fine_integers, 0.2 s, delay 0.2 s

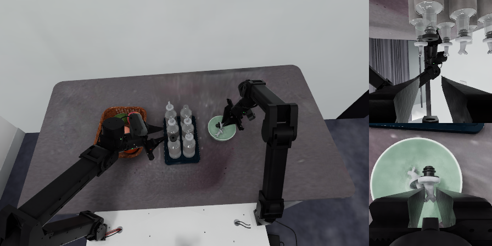R 408 -233 49, -12 52 -84, 99 11 -7, 16. L 282 41 232, 34 -87 -34, 93 35 4, 35. Camera -93 -15 920, 51 -3 -86, -9 -100 -1
40816,-23277,4855,-17847,-19521,-4398,1575,28174,4100,23220,11574,16276,-7634,3453

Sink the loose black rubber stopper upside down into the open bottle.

40394,-23017,7299,-16978,-18919,-5869,0,23691,3532,25001,10779,15226,-8528,3348
